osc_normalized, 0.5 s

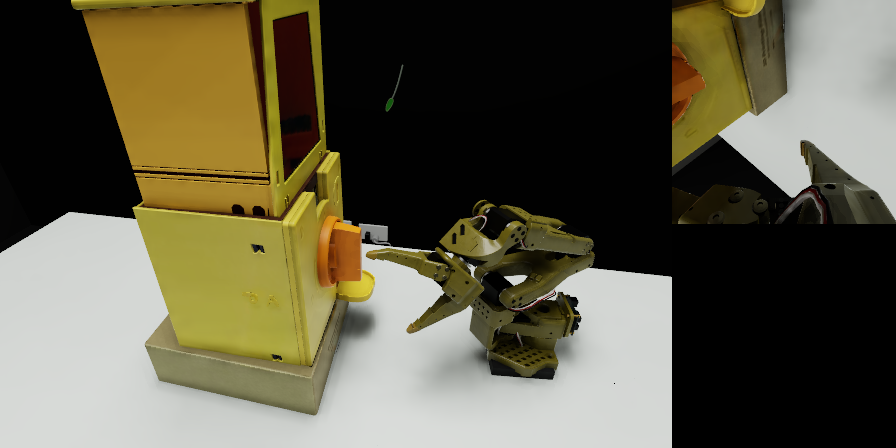R 143 77 124, 64 34 -69, -75 12 -64, 93. Camera 158 444 469, 14 -85 -51, -99 -14 -5

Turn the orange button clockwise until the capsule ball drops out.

[0.011, 0.014, 0.036, 0.063, 0.002, -0.027, -0.60]
